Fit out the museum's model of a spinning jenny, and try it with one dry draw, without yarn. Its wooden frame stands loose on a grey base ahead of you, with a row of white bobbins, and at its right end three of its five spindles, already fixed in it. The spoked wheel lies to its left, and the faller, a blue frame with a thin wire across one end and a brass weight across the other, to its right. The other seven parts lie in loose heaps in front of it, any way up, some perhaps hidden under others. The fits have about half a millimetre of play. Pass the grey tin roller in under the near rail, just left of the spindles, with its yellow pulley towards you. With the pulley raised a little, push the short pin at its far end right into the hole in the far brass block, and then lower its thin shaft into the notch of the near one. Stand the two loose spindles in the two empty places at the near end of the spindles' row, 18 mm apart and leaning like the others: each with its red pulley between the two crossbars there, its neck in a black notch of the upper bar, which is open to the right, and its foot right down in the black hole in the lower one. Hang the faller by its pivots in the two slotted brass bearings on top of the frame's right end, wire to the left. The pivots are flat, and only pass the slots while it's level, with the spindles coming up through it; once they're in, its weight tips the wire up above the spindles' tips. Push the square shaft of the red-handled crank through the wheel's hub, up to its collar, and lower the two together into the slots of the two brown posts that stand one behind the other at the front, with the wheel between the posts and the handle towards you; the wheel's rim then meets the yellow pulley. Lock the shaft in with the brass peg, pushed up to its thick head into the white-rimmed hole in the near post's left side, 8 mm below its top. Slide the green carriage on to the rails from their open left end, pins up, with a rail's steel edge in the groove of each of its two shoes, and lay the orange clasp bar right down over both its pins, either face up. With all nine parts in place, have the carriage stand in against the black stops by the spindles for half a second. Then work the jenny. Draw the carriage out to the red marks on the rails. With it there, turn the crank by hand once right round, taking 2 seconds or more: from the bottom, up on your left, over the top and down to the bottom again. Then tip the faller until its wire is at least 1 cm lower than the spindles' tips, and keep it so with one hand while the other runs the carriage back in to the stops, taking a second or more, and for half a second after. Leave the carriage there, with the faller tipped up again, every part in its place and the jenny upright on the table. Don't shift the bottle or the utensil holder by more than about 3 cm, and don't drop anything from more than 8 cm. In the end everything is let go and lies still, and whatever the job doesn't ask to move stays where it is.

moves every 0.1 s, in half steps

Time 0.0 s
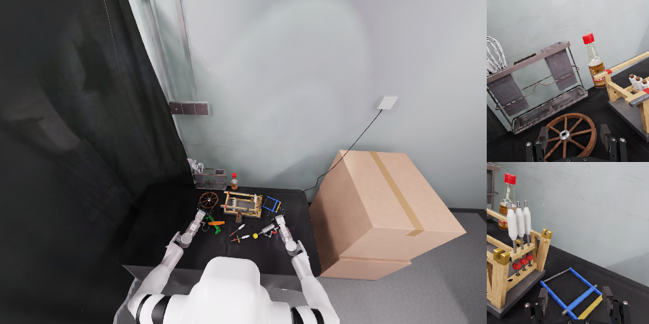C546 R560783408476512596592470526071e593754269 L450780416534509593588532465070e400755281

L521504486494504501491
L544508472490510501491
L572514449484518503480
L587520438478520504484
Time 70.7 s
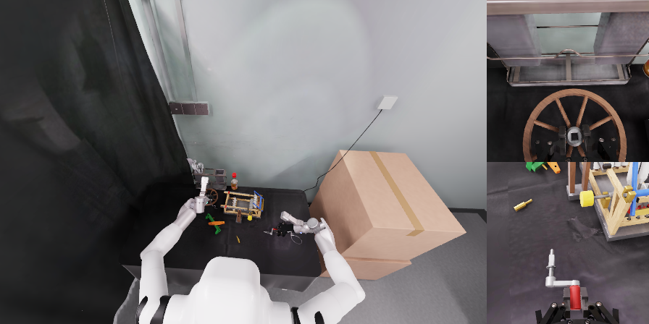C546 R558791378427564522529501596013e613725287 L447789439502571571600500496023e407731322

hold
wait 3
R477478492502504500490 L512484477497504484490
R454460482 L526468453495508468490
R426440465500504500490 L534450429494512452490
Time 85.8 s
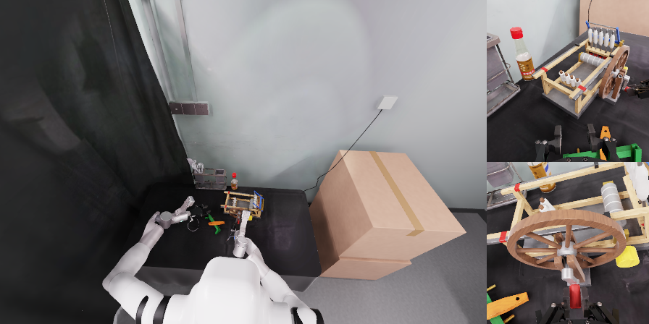C546 R501791390495561579596524487019e559763281 L454772403579538549553501415035e380729297

R496502498498498502511
R492494501
R496492502
R498494502
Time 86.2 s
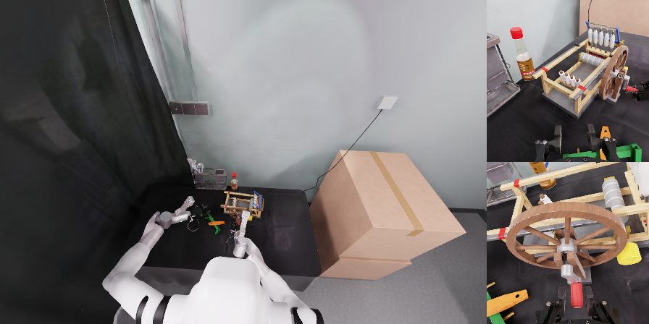C546 R500791389494562578596524488025e559763281 L454772403579538549553501415035e380729297

R498496502
R501490492
R502482480
R504470455504498500500
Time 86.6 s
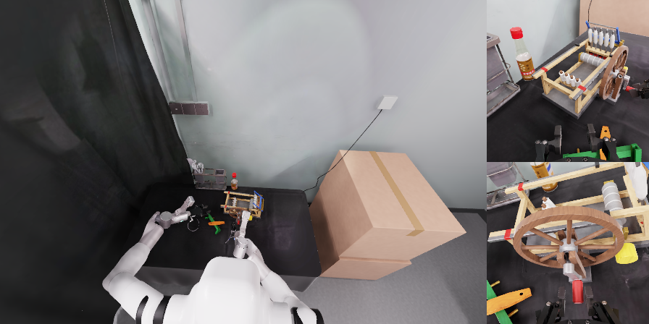C546 R501788387494561579596525488025e561763279 L454772403579538549553501415035e380729297

R504460439506496499500
R499476448526478504500
R497492466547464508500
R505518469548456496500
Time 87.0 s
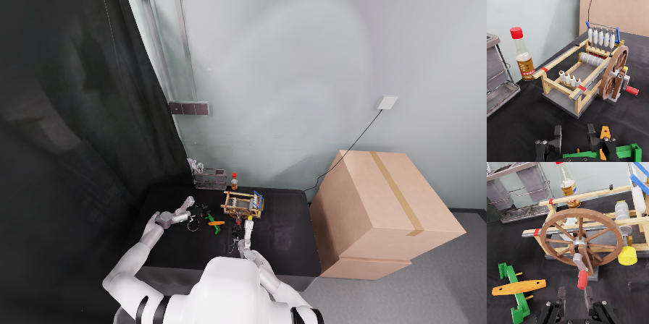C546 R500782379477539589595528512025e576762270 L454772403579538549553501415035e380729297

R502518474545450488500
R504518482540448480500
R509516485538448474500
R507512491538446472500
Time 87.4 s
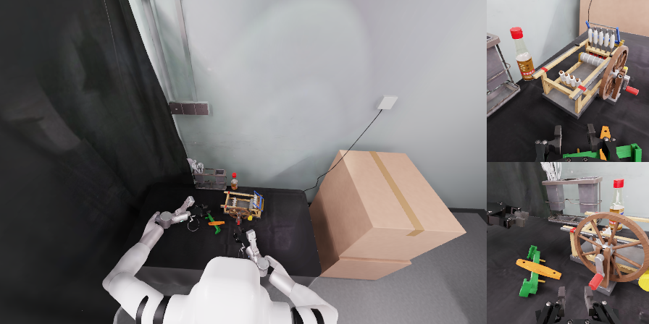C546 R499783375445517582584506554025e594753270 L454772403579538549553501415035e380729297

R507512493535446469500
R508510495533448467500
R508508495531446465500
R508508497529446463500
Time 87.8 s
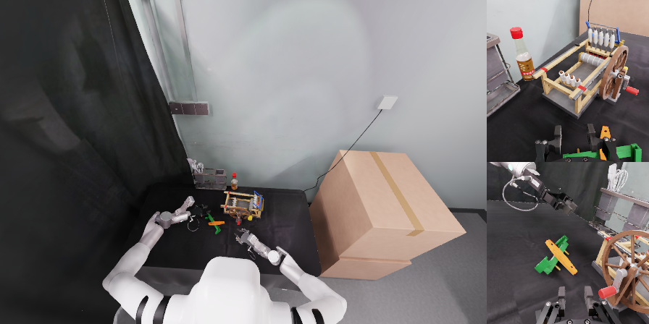C546 R498785372420516557552473581025e601745279 L454772403579538549553501415035e380729297

R508504501529448463500
R506502501527448461500
R508502501526448459500
R506500503524448460500
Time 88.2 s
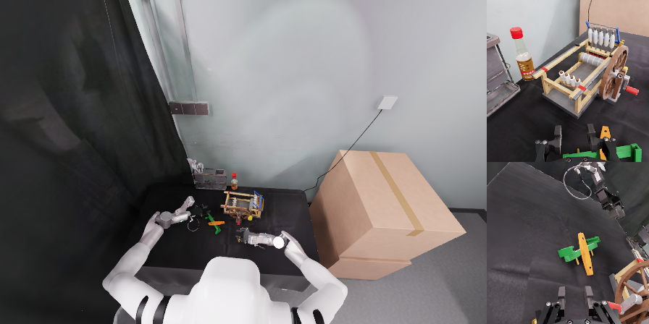C546 R499787370409533527506449585025e602738290 L454772403579538549553501415035e380729297

R502500502522448460500
R502498502524448458500
R502498502524448458500
R502498502522446460500
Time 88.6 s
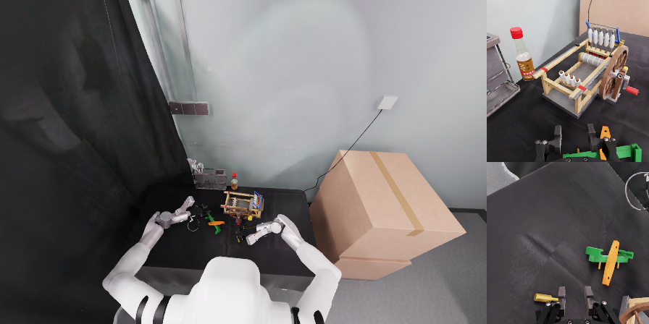C546 R500788368419558499457441569025e596731304 L454772403579538549553501415035e380729297

R500498502522446460500
R500498502522446460500
R500498500522446460500
R502500500522446460500
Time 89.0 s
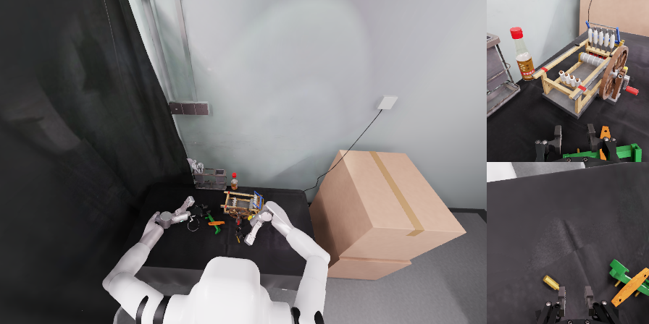C546 R501789367444581482420452535025e585722317 L454772403579538549553501415035e380729297

R502502496520444460500
R502502496518444458500
R502502496518444458500e426436547
R502502496518442460500e423432539
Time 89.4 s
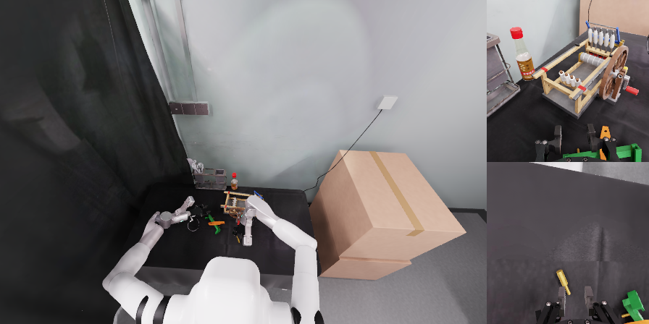C546 R501790365479595477403476492025e571713326 L454772403579538549553501415035e380729297

R508502497518442458500
R506502497513456467500
R500500498510468477500
R502500500505484488500e472468507
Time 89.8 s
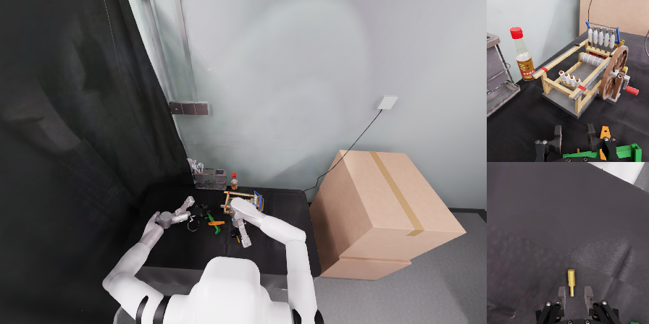C546 R502790364505598483407498463025e560706330 L454772403579538549553501415035e380729297

R502500502502494496500e488476505
R507498505
R504500502
hold
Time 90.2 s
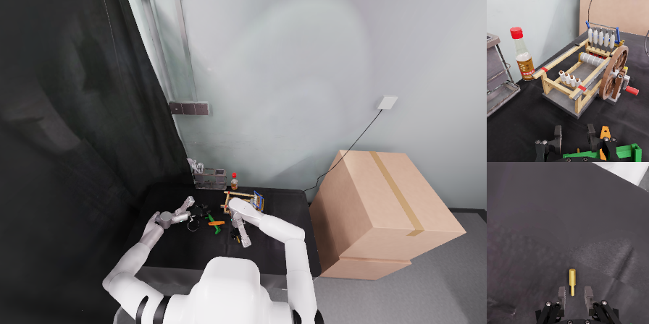C546 R502790364506598484408500461025e558704330 L454772403579538549553501415035e380729297

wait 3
R500514500
R500528498
R499544494500500500494
R497552494500500500494e480504500
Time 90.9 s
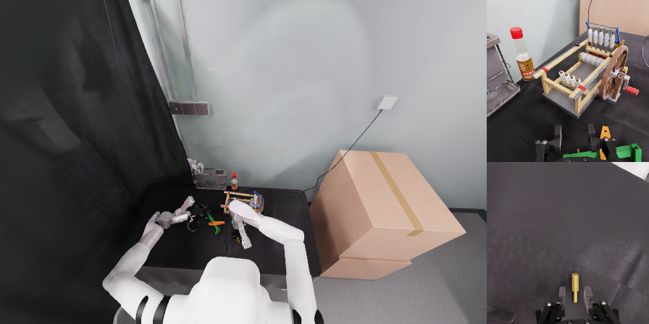C546 R502796364506599484408499461022e558706330 L454772403579538549553501415035e380729297

R497546492e478494502
R508536499
R506526499
R501522494
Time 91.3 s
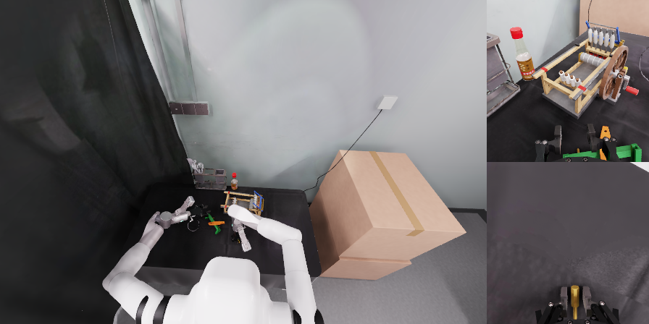C546 R503803364506599485408500461020e556707330 L454772403579538549553501415035e380729297

R500512496
R498506498e492494501
R498502500500500500480e492492501
R500500500500500498480
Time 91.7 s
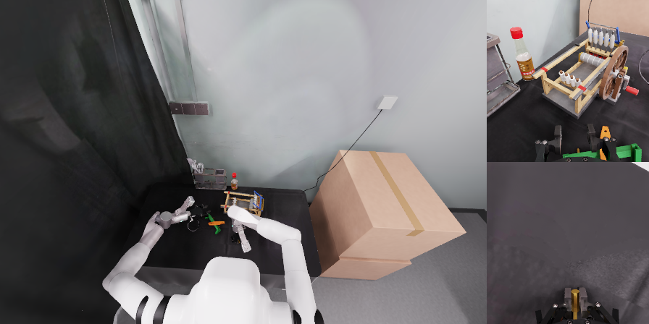C546 R503804363506599484408500461010e555707330 L454772403579538549553501415035e380729297

R500500500500500498490
R500500502502500500491
R500500500500500500491
R500500498498500500491
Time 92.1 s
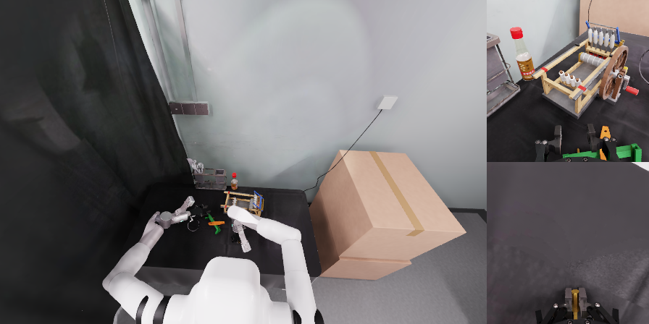C546 R502804363507599484408500461009e555706330 L454772403579538549553501415035e380729297

R500482500
R500466500
R500446504
R502436504
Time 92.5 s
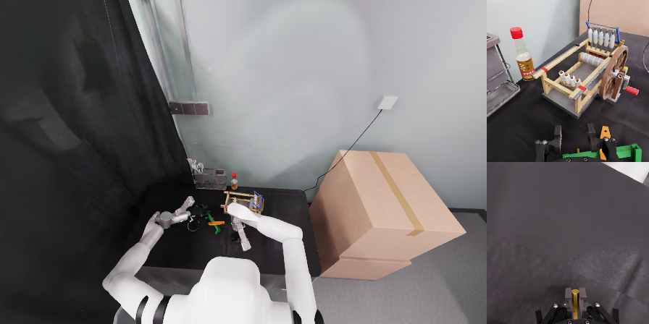C546 R502796363507598483408500461009e556702331 L454772403579538549553501415035e380729297

R502458504e504456504
R504486504e500474502
R504500502
hold
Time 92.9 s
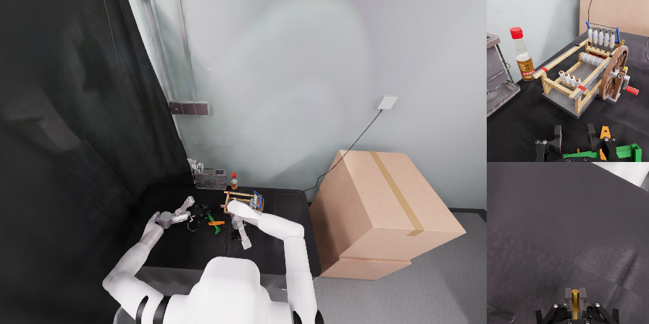C546 R503793363507598484408500461009e558697331 L454772403579538549553501415035e380729297

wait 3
R498496504509512511491
R497494506518526522491
R499488506527538534491
R497484506532544543491
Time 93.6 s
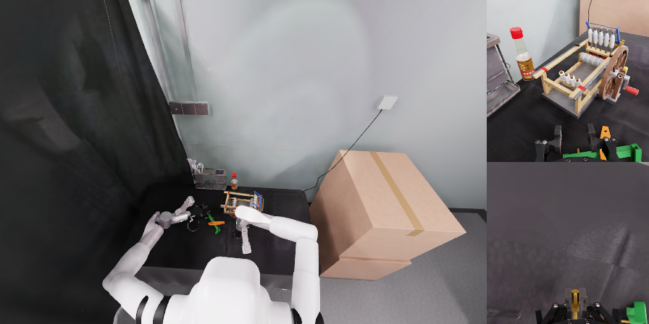C546 R502792366487599502403487482010e573697328 L454772403579538549553501415035e380729297

R496482504532546545491
R496486502532546545491
R492488501532546545491
R494490501530548545491
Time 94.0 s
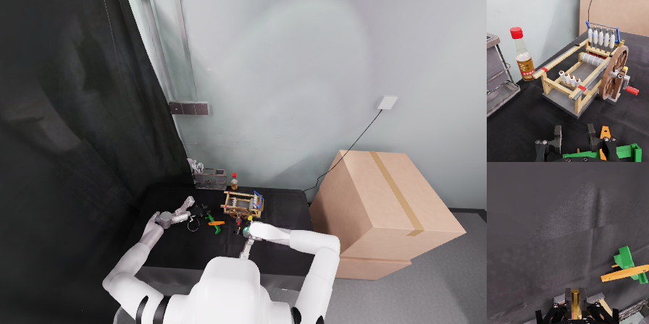C546 R500788370462585536410457508010e594703318 L454772403579538549553501415035e380729297

R490490503530546545491
R490492505532546543491
R487494509530548543491
R483496510530546543491
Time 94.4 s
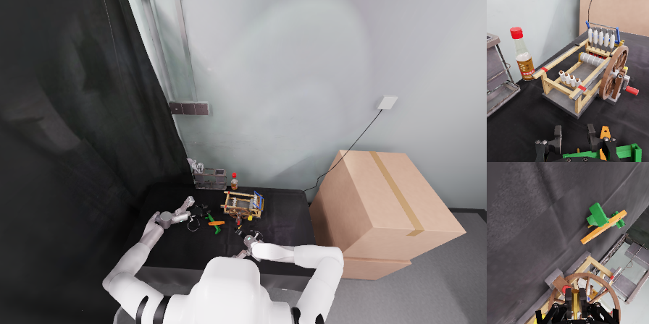C546 R499784375458557570435427521010e598717311 L454772403579538549553501415035e380729297

R476496518530546543491
R470498527530548545491
R460496542530548545491
R452500551530548543491e378646439
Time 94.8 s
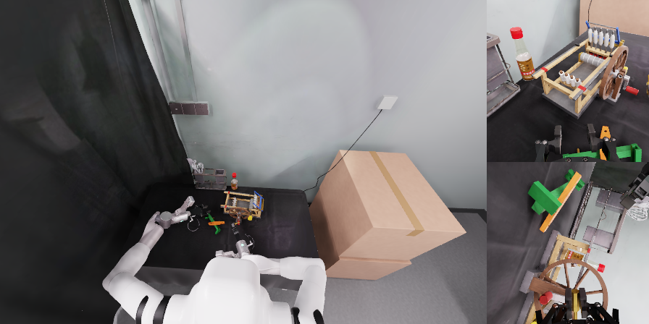C546 R491780384472523593470406514009e582739305 L454772403579538549553501415035e380729297

R446498563530550545491e340642416
R448508567528552546491
R474518563517536531491
R499532554504522518491
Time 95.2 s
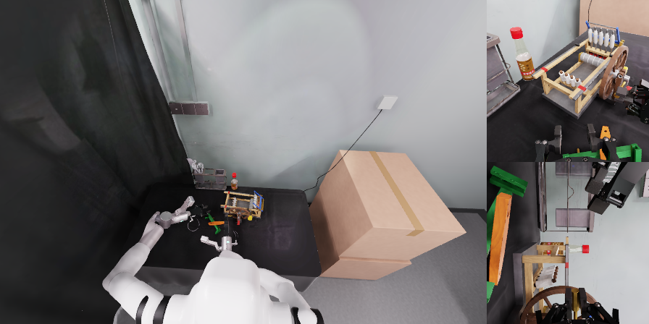C546 R483779397496500600498400500009e553758293 L454772403579538549553501415035e380729297

R521518534501512506491
R521510508
R514506501
R506504499
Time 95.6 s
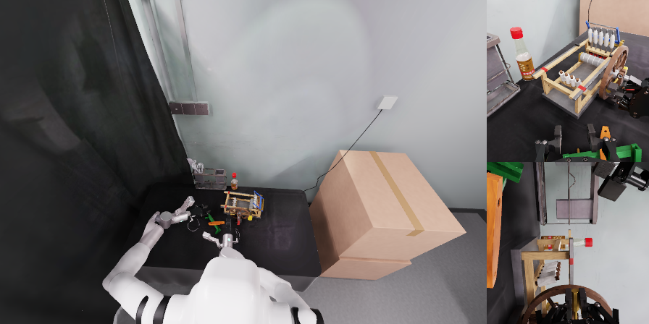C546 R485780400500500600499400500009e550758292 L454772403579538549553501415035e380729297

hold
hold
R504502498500498500491
R506502497502496502491
R510502497
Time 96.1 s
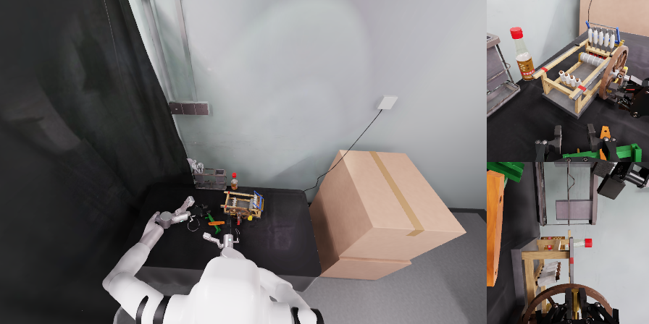C546 R486780400498499600500400499009e551759292 L454772403579538549553501415035e380729297

R512502497
R514500499
R514500499
R510500499
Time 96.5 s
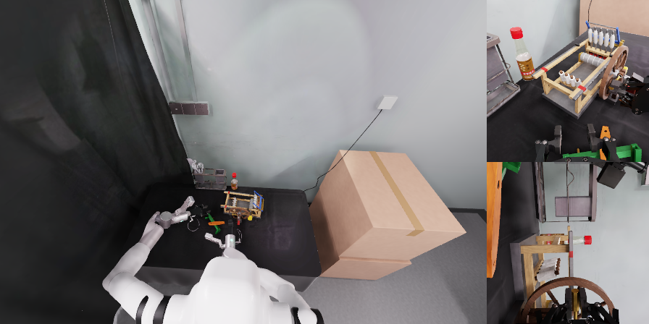C546 R488780400498499600500400499010e553759291 L454772403579538549553501415035e380729297

R510502497
R514502497
R512502499
R512500499
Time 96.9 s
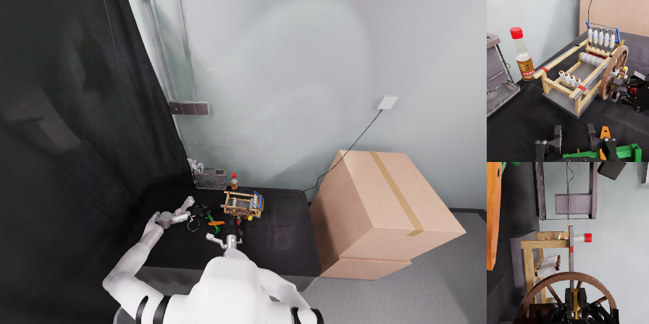C546 R490780399498499600500400499010e555759290 L454772403579538549553501415035e380729297

R514500497e507506485
R512500499e505506486
R514502499
R514500497
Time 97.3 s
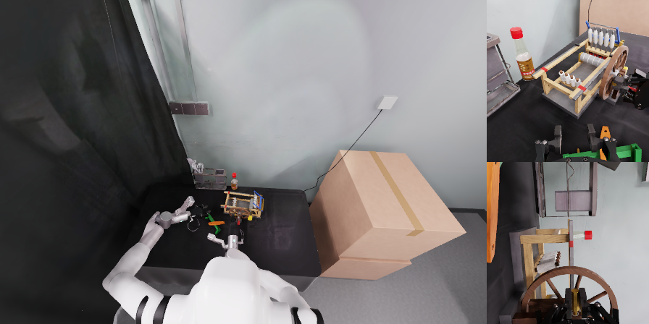C546 R493780399498499600500400499009e556760289 L454772403579538549553501415035e380729297

R512500497
R508500499
R508500499
R506500499
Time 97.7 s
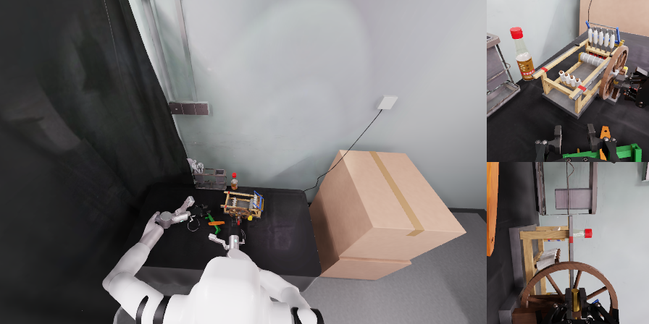C546 R494780399498499600500400499010e558760288 L454772403579538549553501415035e380729297

R504500500
R504502500
R504502500
R504500500
R504500500
R504502500
R504500500
R504500500500502498514 L505512491493506511500
R504502500500502498508 L512524483486512519500
R503500488500500500505 L522530476479520530500
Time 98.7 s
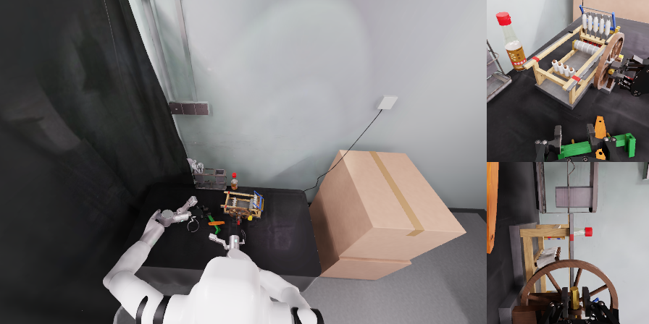C546 R495780398499499600500400499018e558760288 L455777399577550541547499412035e381728300

R500500474 L526538472473524537500
R489490447 L528534473473526539500
R479480428 L528536473473526539500
R519482442484494524500e551512447 L526526480481520530500
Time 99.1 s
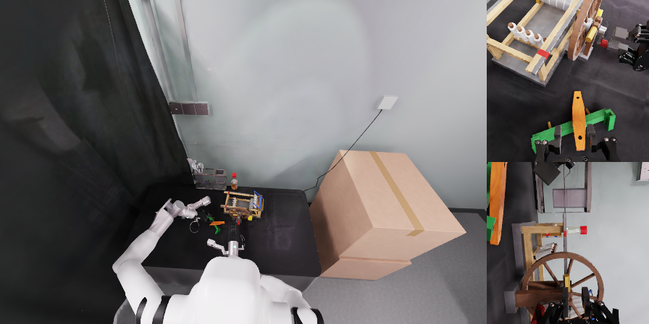C546 R494778388497501600503400502017e564761283 L459786392564575515532491406035e387725310

R569488466470490543500e588506432 L521518486486516521500
R611486488467494551500 L510508495493508513500
R616488497465492553500 L504500502
R621486503465492553500
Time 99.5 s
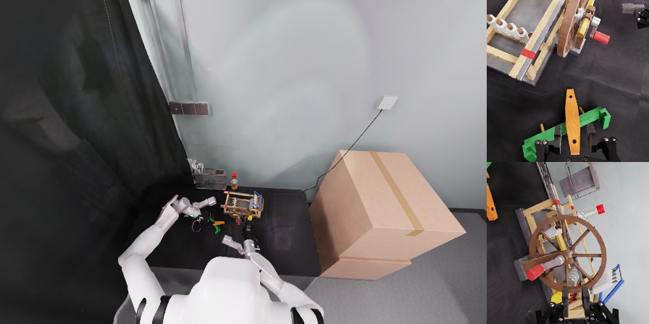C546 R513777385485525596538412529017e583759270 L461788391559580508528489405035e390723315

R623484503467494553500
R623486503467494553500
R623488503467492551500
R627488506466494549500
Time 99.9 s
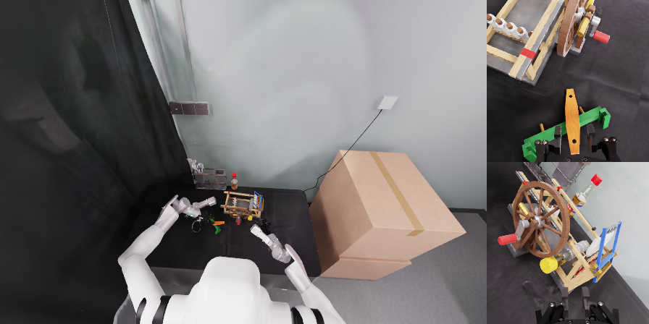C546 R536775385465539585565445552017e599751260 L461788391559580508528489405035e390723315

R627490506464494549500
R627492506465494551500
R631492508465494551500
R607496508473496539500
